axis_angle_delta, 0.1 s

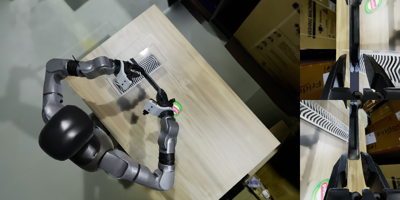R 313 -116 143, 62 64 -45, 69 -17 71, 21. L 332 -2 153, 46 -64 -61, -68 19 -71, 29. Camera 148 -177 1027, 13 9 -99, 57 -82 0

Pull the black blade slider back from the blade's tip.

right position: 0.2 0.0 0.6; rotation: 0.24 -0.97 -0.05 1.1; gripper: 0.0
left position: 0.4 0.1 0.6; rotation: -0.04 -0.86 0.52 1.3; gripper: 2.8
